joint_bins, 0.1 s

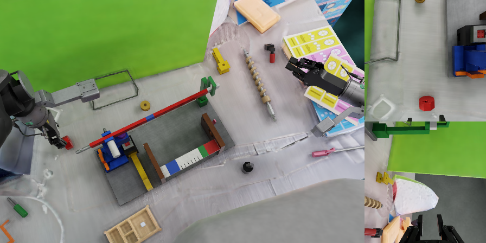R joints 34 67 -95 -62 -34 -21 -67, 430 -347 168, 78 62 -3, 2 2 100, 23. L joints -73 44 102 -69 -14 30 -58, 473 289 90, 1 0 -100, -99 -12 -1, 49. Camera 117 64 928, 32 -11 -94, -32 -95 0

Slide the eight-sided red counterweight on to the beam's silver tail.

121 128 139 128 124 126 131 81 129 128 128 129 128 127 129 180
